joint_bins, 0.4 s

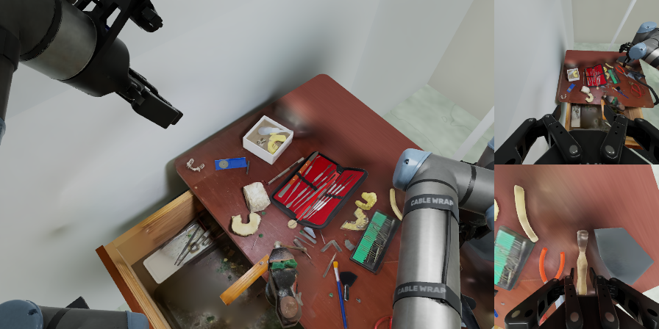R joints -62 -151 -41 -90 86 -21, 781 -67 21, -14 -16 -98, 76 -65 0, 36. L joints -44 -53 -110 -85 71 41, 372 368 437, 48 2 -88, 2 -100 -1, 88. Camera 222 0 851, 35 41 -84, 76 -66 0

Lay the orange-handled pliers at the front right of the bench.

128 128 128 128 128 128 112 128 128 128 128 128 128 255
